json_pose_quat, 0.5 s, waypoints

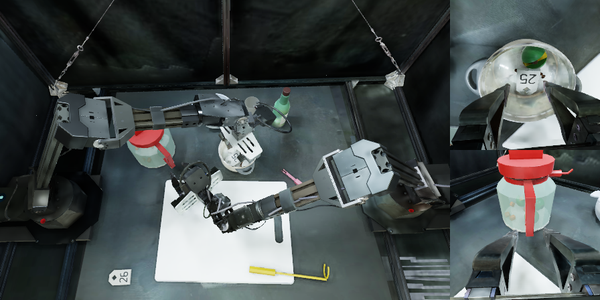R 78 141 74, 74 64 -21, 66 -75 0, 34. L 142 -23 45, 2 -1 -100, -82 -58 -1, 45. Camera -223 11 811, 44 0 -90, -3 -100 -1
{"right": {"position": [0.078, 0.141, 0.074], "rotation": [0.219, -0.728, -0.274, -0.589], "gripper": 0.034}, "left": {"position": [0.142, -0.023, 0.045], "rotation": [0.002, 0.888, -0.459, 0.011], "gripper": 0.045}}

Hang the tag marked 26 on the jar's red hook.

{"left": {"position": [0.103, -0.015, 0.209], "rotation": [0.250, 0.866, -0.428, 0.060], "gripper": 0.050}}
